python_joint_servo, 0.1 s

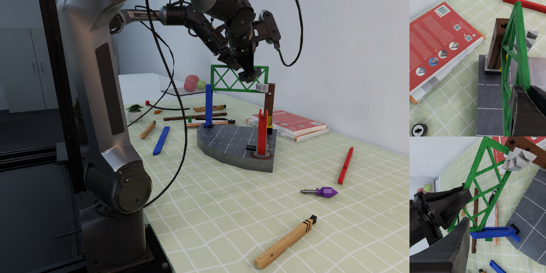R joints 20 86 -73 52 32 4, 391 -50 274, 56 64 -52, -3 -61 -79, 99. L joints -16 105 -101 -25 52 33, 460 93 249, 52 -48 -70, -68 -74 1, 6. Camera -46 -676 337, 42 84 -34, 89 -45 0
right.servo_j([0.352, 1.501, -1.266, 0.901, 0.565, 0.063])
right.gripper.move(0.099)
left.servo_j([-0.281, 1.828, -1.765, -0.431, 0.908, 0.584])
left.gripper.move(0.006)

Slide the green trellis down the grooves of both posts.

right.gripper.move(0.100)
left.servo_j([-0.281, 1.830, -1.689, -0.455, 0.840, 0.624])
left.gripper.move(0.000)
